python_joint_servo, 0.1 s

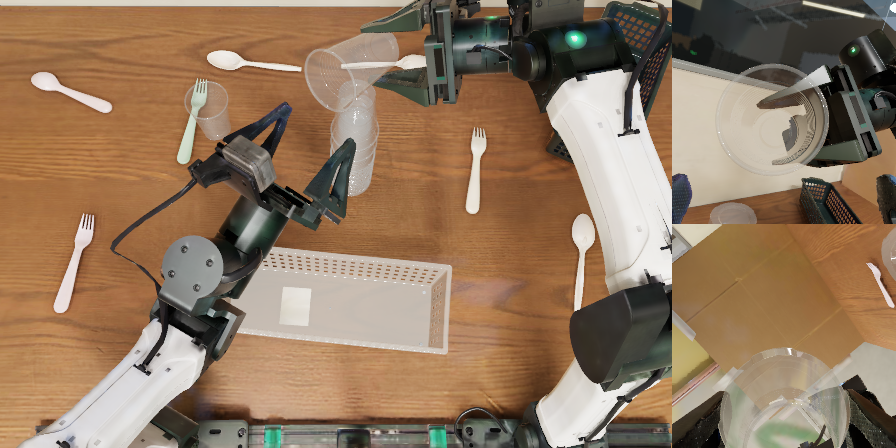R joints 12 107 109 -45 -64 83, 414 -13 357, 13 94 -31, -60 -17 -78, 54. L joints -31 66 29 55 4 -18, 320 53 353, 79 -53 30, -61 -75 27, 89. Camera 25 35 904, 33 -1 -94, 0 -100 1
right.servo_j([0.215, 1.870, 1.904, -0.789, -1.120, 1.453])
right.gripper.move(0.054)
left.servo_j([-0.538, 1.149, 0.503, 0.967, 0.074, -0.312])
left.gripper.move(0.089)

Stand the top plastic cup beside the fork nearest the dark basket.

right.servo_j([0.210, 1.844, 1.888, -0.780, -1.107, 1.463])
left.gripper.move(0.091)
